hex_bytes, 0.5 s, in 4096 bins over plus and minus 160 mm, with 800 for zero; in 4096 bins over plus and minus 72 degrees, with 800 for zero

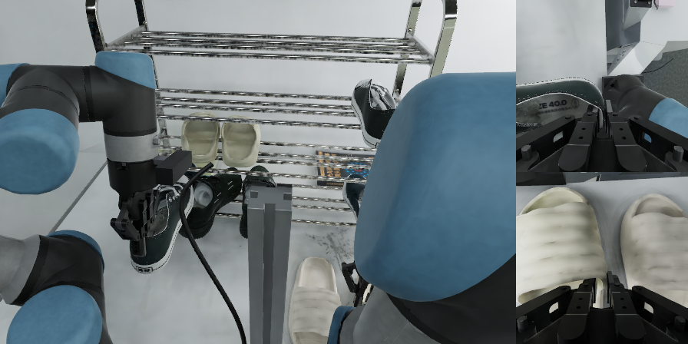R 223 634 438, -15 96 -23, -97 -11 20, 11. L -197 423 403, -5 97 -25, -11 -26 -96, 6. Camera 693, 0 57 82, 100 0 0

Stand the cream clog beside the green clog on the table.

7EE7F384B7FE80880AA60800800800800800800FFC
